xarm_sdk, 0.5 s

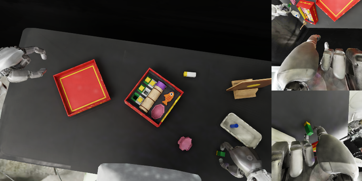R 251 -309 46, 0 26 -96, -100 1 0, 32, tips -50 -74 196, -46 -114 196, -26 -77 96, -8 -80 90, 10 -87 79. L 433 391 270, 19 -62 -76, 96 29 0, 30, tips -48 76 194, -46 114 194, -25 79 99, -6 81 93, 14 87 84. Camera 257 46 1030, 19 3 -98, 18 -98 0
right.set_servo_cartesian([250.5, -308.5, 46.2, 179.8, 15.2, -90.4])
right.set_gripper_position(283)
right.move_thumb(-50.2, -73.8, 196.4)
right.move_index(-46.4, -113.6, 196.4)
right.move_middle(-26.4, -77.1, 95.7)
right.move_ring(-8.4, -80.3, 90.1)
right.move_little(9.8, -86.6, 79.1)
left.set_servo_cartesian([433.0, 390.5, 270.5, 179.9, 40.2, 106.7])
left.set_gripper_position(265)
left.move_thumb(-47.6, 76.0, 193.7)
left.move_index(-45.9, 114.1, 194.2)
left.move_middle(-24.7, 79.2, 98.6)
left.move_ring(-5.5, 81.1, 93.2)
left.move_little(13.8, 86.8, 83.6)

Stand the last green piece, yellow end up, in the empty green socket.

right.set_servo_cartesian([250.4, -309.1, 42.2, 179.7, 15.0, -90.5])
right.set_gripper_position(0)
right.move_thumb(-45.4, -83.2, 192.6)
right.move_index(-43.5, -106.3, 194.0)
right.move_ring(-8.3, -80.2, 90.3)
left.set_servo_cartesian([433.2, 390.7, 270.6, 179.9, 40.2, 106.7])
left.set_gripper_position(282)
left.move_thumb(-47.6, 76.3, 193.6)
left.move_index(-45.8, 113.7, 194.1)
